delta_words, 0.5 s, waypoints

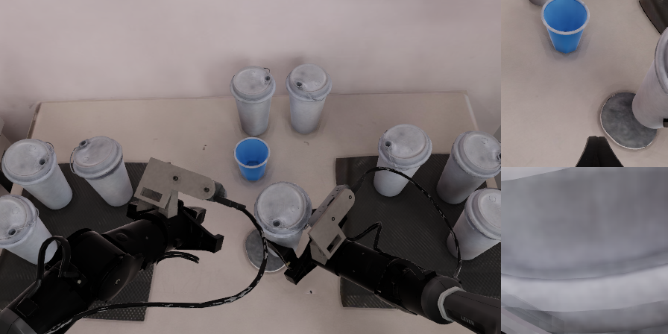R 37 743 320, -71 40 58, 63 1 77, 69. L -97 635 297, 38 74 56, 89 -13 -44, 0. Camera 848, -3 86 52, 100 3 0

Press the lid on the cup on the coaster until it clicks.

R left 23 down 21 away 1 ccw 6 tipleft 1 close 5 L right 71 down 1 away 12 tipnear 2 cw 10 tipright 2
